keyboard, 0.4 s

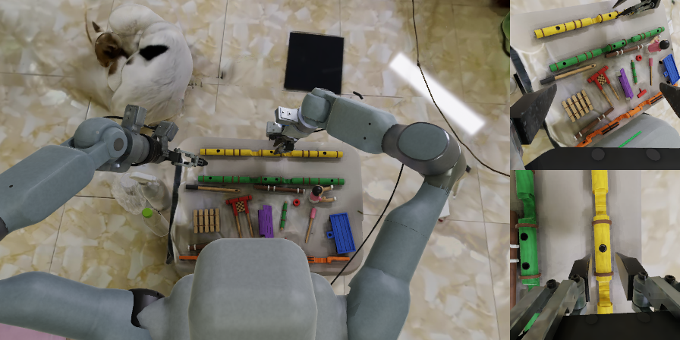R 71 1238 541, -34 94 1, 2 0 100, 27. L -161 1007 407, 50 85 19, 84 -42 -34, 101. Camera 1285, 0 94 35, 100 0 0

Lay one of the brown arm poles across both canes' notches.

R> d12 r2 s41 i3 e2 x1
